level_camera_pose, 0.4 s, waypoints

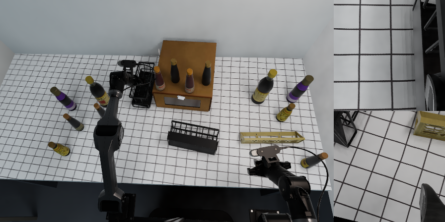R 275 851 182, -9 86 51, 99 1 16, 24. L -257 925 634, 8 86 50, 99 -1 -14, 2. Camera 1029, -9 90 43, 100 10 0
R569713295491586551599501516024 L436731409508586550599499486002

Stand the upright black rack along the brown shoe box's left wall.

R569713295491586551599501515024 L439735410508584553599501485000
